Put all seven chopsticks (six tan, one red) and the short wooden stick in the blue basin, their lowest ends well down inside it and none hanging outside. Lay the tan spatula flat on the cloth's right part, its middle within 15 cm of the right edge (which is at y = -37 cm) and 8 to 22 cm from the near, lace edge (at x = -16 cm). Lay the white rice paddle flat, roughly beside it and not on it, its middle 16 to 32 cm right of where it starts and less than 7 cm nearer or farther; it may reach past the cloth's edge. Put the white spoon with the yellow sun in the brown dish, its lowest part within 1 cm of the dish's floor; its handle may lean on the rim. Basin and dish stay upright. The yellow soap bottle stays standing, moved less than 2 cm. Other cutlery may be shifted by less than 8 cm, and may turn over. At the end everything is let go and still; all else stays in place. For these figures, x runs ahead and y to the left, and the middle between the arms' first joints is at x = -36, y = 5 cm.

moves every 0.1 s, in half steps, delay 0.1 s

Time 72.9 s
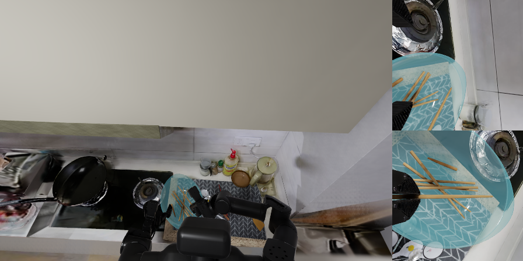C550 R494816369470587539580500561006e592737323 L452804371514557581598503481106e432756238

R477530506
R487554505
R485560497
R489546495
R495536497
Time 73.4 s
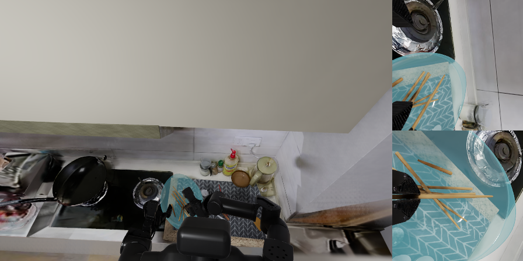C550 R490825371470587540579500561006e584740324 L452804371514557581598503481106e432756238

R498532496
R499528494
R499524494
R498520496
R499518494
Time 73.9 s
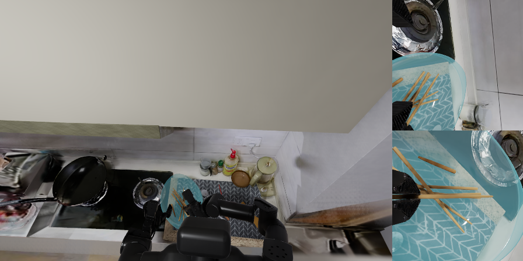C550 R489832371470587540579500561006e582742323 L452804371514557581598503481106e432756238

R499516494
R499518494
R498512496
R498508496500498500514
R500504497500498500513
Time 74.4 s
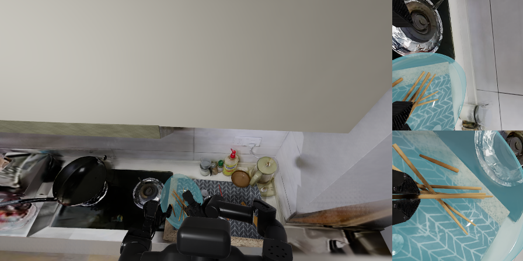C550 R489834371470587540579500561007e581743323 L452804371514557581598503481106e432756238

R500504497500500500510
hold
R500502497
R500502497
R500502497
R500502497
R500502497
R500502497
R500502497
hold
R504474501
R510446502
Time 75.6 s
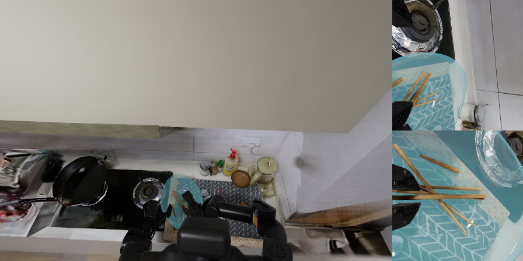C550 R490834370470587539579500561018e583742323 L452804371514557581598503481106e432756238

R525418510
R537404514502498501500
R554434511502496501500
R565466509503494500500
R570488498500494497500
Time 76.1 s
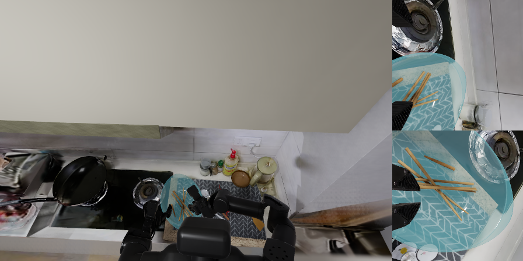C550 R498818371469587538578500563018e593736324 L452804371514557581598503481106e432756238

R567492498
R572500499498496499500
R574506496498494499500
R573506497500494497500
R572508495
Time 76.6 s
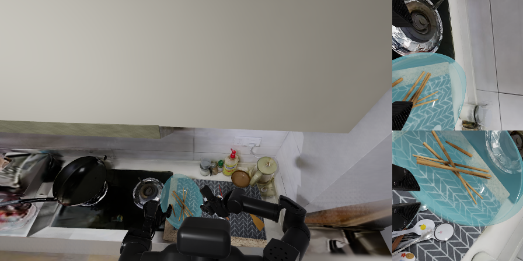C550 R518819369468588535574500567018e608729318 L452804371514557581598503481106e432756238

R570506498500496497500
R571510496498494499506
R567512498498496499506
R561512496500498497500
R541508497
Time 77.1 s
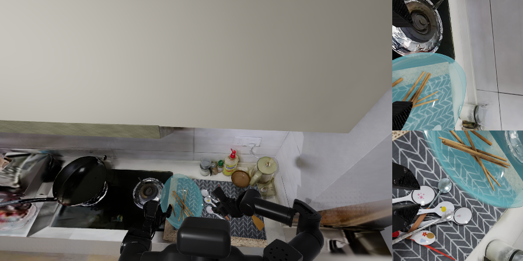C550 R535822368468589533571500570023e617724312 L452804371514557581598503481106e432756238

R533506499498498499500
R528506498
R529506501501498498500
R524504500
R518504498
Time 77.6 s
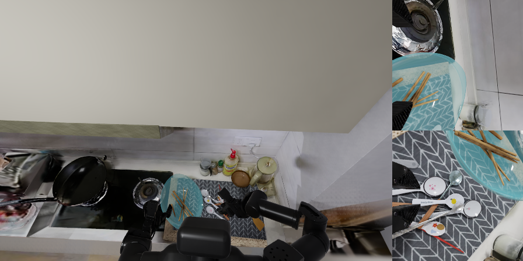C550 R542824368468589532570500571023e620722309 L452804371514557581598503481106e432756238

R514502500
R513502499498498499500
R516504499
R516502501
R510500502
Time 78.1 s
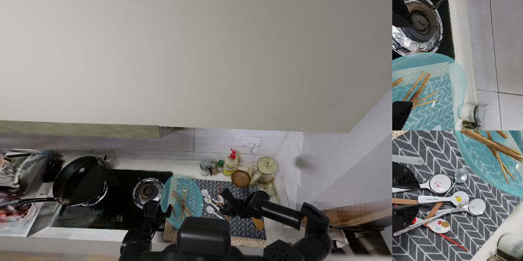C550 R545825367468589531569500572023e621721308 L452804371514557581598503481106e432756238

R503500502
hold
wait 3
R492526511
R483552520500498500500
R484542508
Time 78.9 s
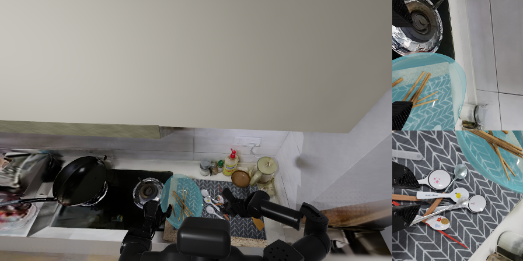C550 R544829370468589532569499572023e619723309 L452804371514557581598503481106e432756238

R487544508
R482556519
R483548510
R489536505
R491532509
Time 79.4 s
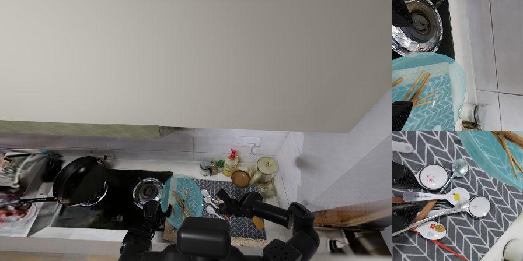C550 R540840374468589532569499573023e613729313 L452804371514557581598503481106e432756238

R493522503499500502476
R497510498499500502476
R501502498500500500485
R500502497500500500485
R500502497500500500485
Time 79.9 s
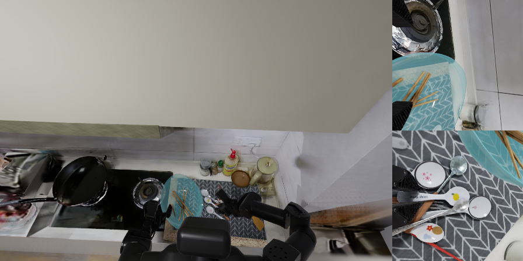C550 R539842375467589531569500573016e611731314 L452804371514557581598503481106e432756238

R505500493500490500490
R508496489498478499490
R512468486500478497490
R511438491501482498490
R503416495502490501490
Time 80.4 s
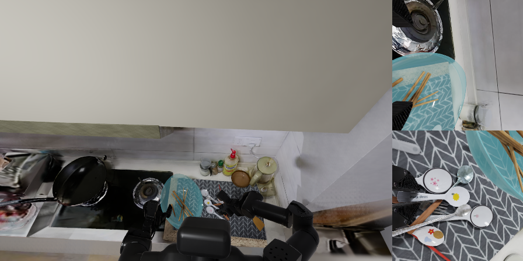C550 R541837371463589525557500582016e614727314 L452804371514557581598503481106e432756238

R501408498
R496442502
R497478508
hold
hold
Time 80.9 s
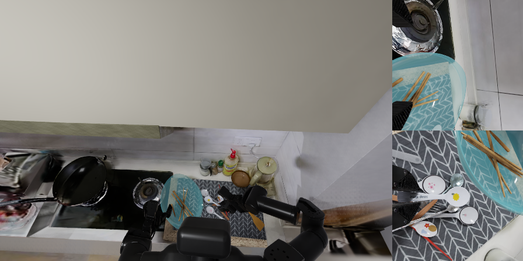C550 R541825371463589526556500583016e618720313 L452804371514557581598503481106e432756238

hold
R513500509498510499490
R527500521498520499490
R541498536498528499490
R549500542497534498490
R551500546497536498490
R548500546497536498490
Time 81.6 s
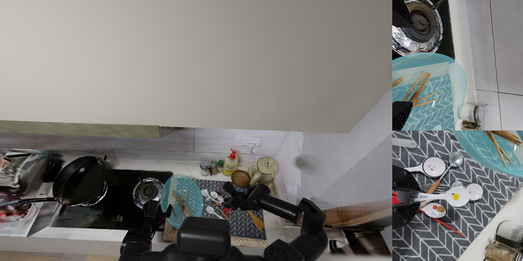C550 R550825378470590531573501568016e619721312 L452804371514557581598503481106e432756238

R547500545497536498490
R547498545496536499490
R548498543496536499490
R548500546498536499490
R547500545498536499490
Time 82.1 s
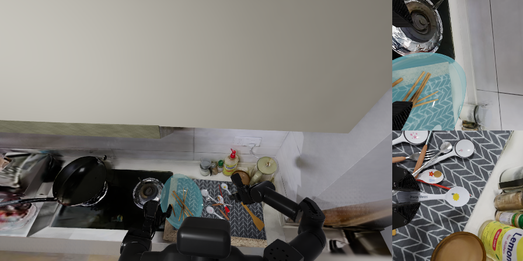C550 R562825389483592536592502540016e617722313 L452804371514557581598503481106e432756238

R548500543497536498490
R547498545497536498490
R547500545498536499490
R548502546497536500490
R548506546496536499490
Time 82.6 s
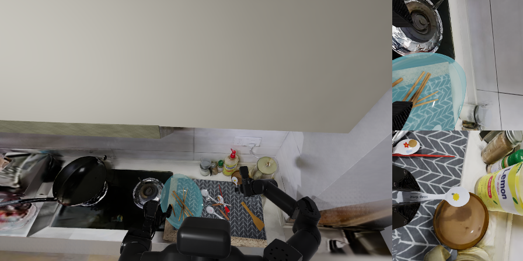C550 R576826401497593536600501505016e613724317 L452804371514557581598503481106e432756238

R530502531498520499490
R515512528500510500490
R513526526500510500490
R514528525498510499490
R508520516498508499490
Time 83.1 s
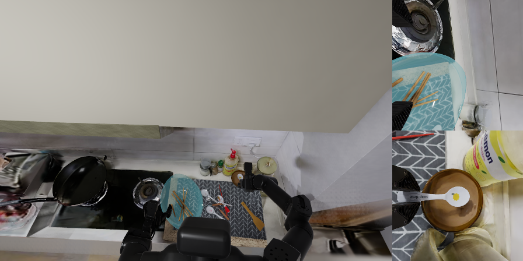C550 R582830408503594534600500491016e607726321 L452804371514557581598503481106e432756238

R504516512
R500516510
R501516508
R501514508
R500512507
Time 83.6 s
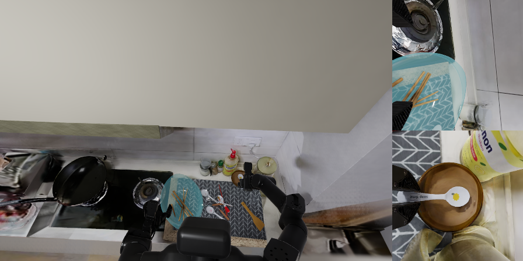C550 R583835410504594534599500489016e602728324 L452804371514557581598503481106e432756238

R499512509
R499512509
R499506504500500500514
R500502503502500501513
R499500502502500501510
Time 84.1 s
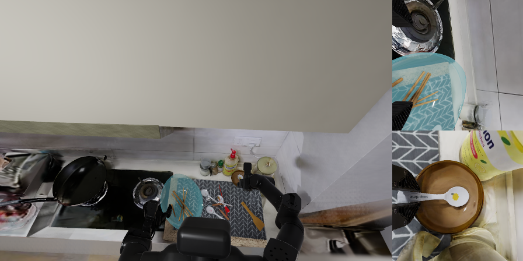C550 R582837412503594534599500489024e600729325 L452804371514557581598503481106e432756238

hold
hold
hold
R499480484
R496458471
R475444458502494501500
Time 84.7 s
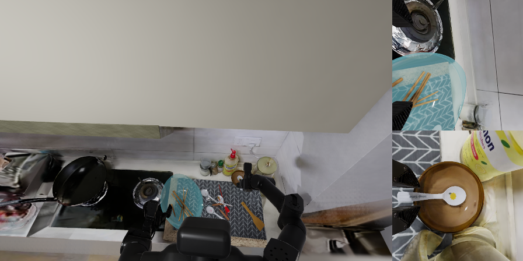C550 R583833409504594534599500489027e604728322 L452804371514557581598503481106e432756238

R454438451504488501500
R434464461504484501500
R426488477506482502500
R431502483504484501500
R432508486504484501495
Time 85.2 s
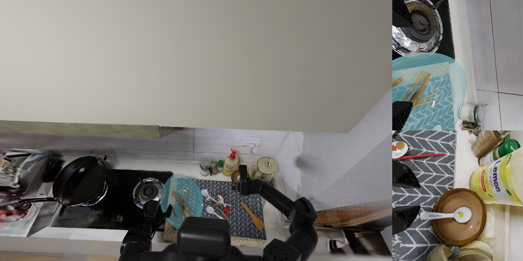C550 R569825401500592538600500501027e611727317 L452804371514557581598503481106e432756238

R434510490504484501495
R439512489503486502500
R456508493502490501500
R465506495502492501500
R469506495502494501500
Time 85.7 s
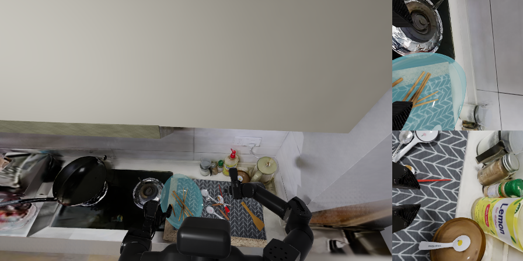C550 R556827399495591541599500512023e608729318 L452804371514557581598503481106e432756238

R472506495502494501500
R476504496503494500500
R481504496
R482504495500496500500
R482504497
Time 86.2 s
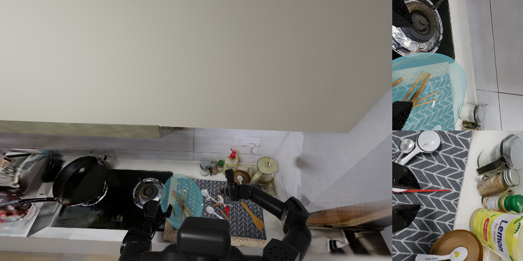C550 R551828398494590542599500515023e607730318 L452804371514557581598503481106e432756238

R482502497502496501500
R487502498
R492502497
hold
hold
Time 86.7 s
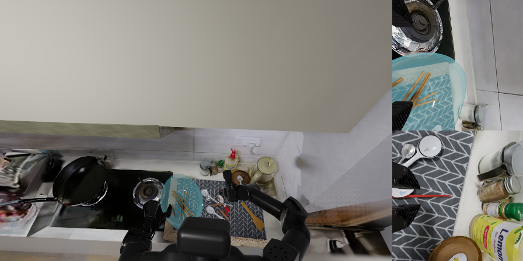C550 R549828398493590543599500517023e605732319 L452804371514557581598503481106e432756238

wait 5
R499528512
R496556524500498500500
R498544513
R502544514
R499556526
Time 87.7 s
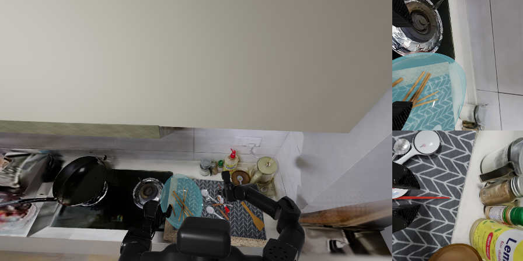C550 R548837402492590543598500518023e599734321 L452804371514557581598503481106e432756238

R499548516
R500534510
R501530516
R501520508500500500477
R503508500500500500477
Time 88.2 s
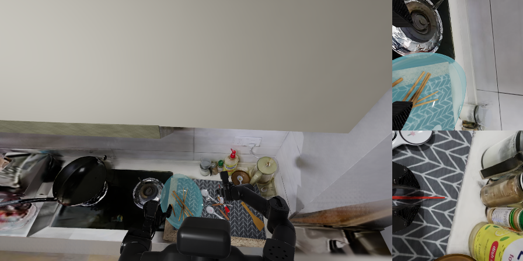C550 R547846406492590543598500518019e592737324 L452804371514557581598503481106e432756238

R503502500500500500486
hold
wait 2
R524500504500496500497
R544500507500494500497
R564498510500494497497
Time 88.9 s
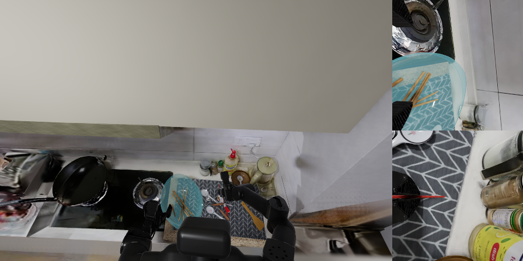C550 R548846406490590543598501521004e592737323 L452804371514557581598503481106e432756238

R564496510500492497497
R544460499
R522424489501498498497
R495396487
R485388482
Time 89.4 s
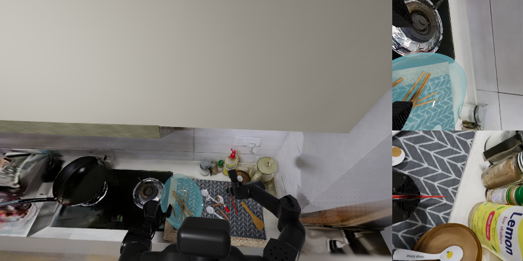C550 R560835404490590542597499524004e604730321 L452804371514557581598503481106e432756238

R485394482
R486404485
R492444494
R495478504
R500496500
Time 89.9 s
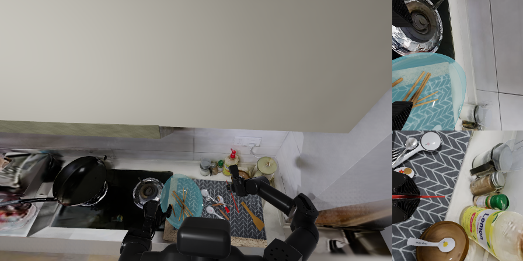C550 R557818401489590542597500525004e612723318 L452804371514557581598503481106e432756238

hold
hold
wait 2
R472496498499502504497
R445494495498506510497
R423494495498508513497
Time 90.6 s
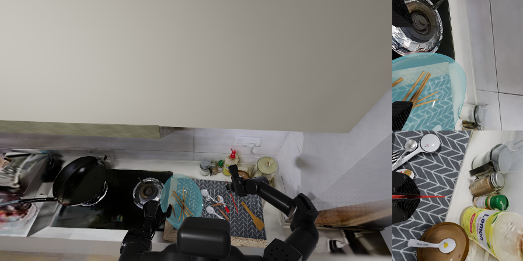C550 R552817400487590542597503523004e611724318 L452804371514557581598503481106e432756238

R423494495500508514497
R425496492500506514497
R428496491499506512497
R425494492498508513497
R423494492498508513497
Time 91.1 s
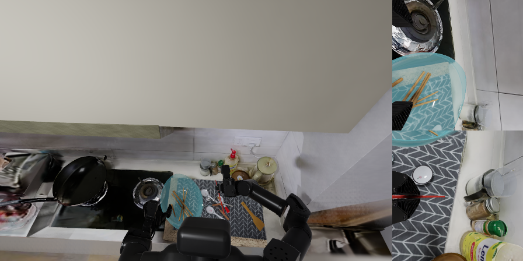C550 R536815399481589543598513516004e606728320 L452804371514557581598503481106e432756238

R425496492498506513497
R423496492498506513497
R427494493499508512497
R425494492498508513497
R424496490498508513497
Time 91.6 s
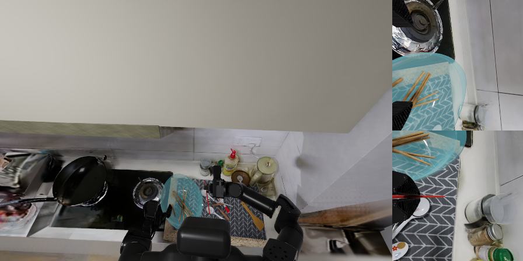C550 R515814397474586543596525508004e598735322 L452804371514557581598503481106e432756238

R427496493498508513497
R426496490498508513497
R427496493498508513497
R425496492498506513497
R433512492499508512497
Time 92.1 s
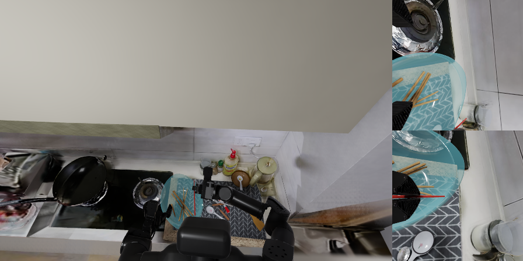C550 R497812396467583544593536501004e588741322 L452804371514557581598503481106e432756238

R437530492499508512497
R446536489499506509497
R473548493
R491556496
R502558497
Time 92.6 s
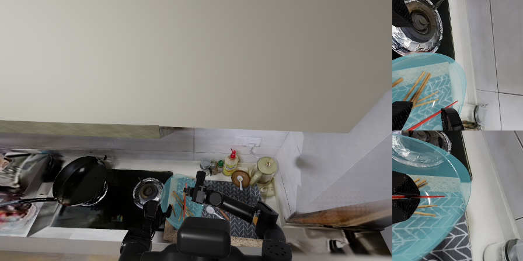C550 R487821395464581546591542497004e580746321 L452804371514557581598503481106e432756238

R498544496
R497534498
R498528499
R501526498
R500520497
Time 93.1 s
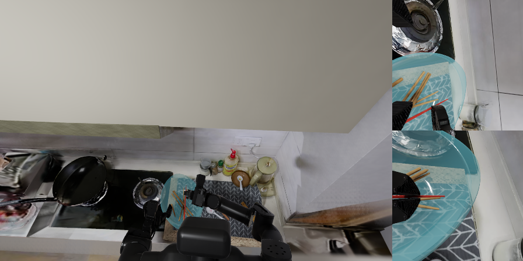C550 R487830395464581546591542497004e576748320 L452804371514557581598503481106e432756238

R498518499
R497516498
R498516499
R498514499
R498508499499500502514
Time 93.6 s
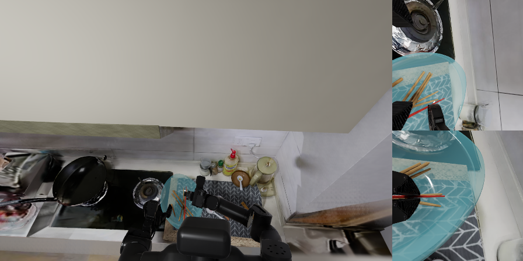C550 R487834395464581546591542497004e575748319 L452804371514557581598503481106e432756238

R500506497499500502513
R500504497500500500510
hold
hold
hold
